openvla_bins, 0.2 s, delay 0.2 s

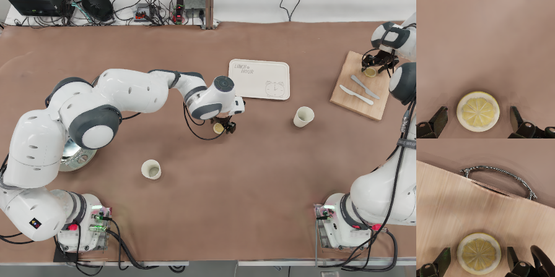R 816 -337 1234, 1 36 93, 100 9 -4, 74. L 56 -52 1151, 1 37 93, 80 55 -22, 80. Camera 1068, -1 -36 -93

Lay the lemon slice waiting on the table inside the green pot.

128 128 128 128 128 128 224 128 128 128 128 128 128 243
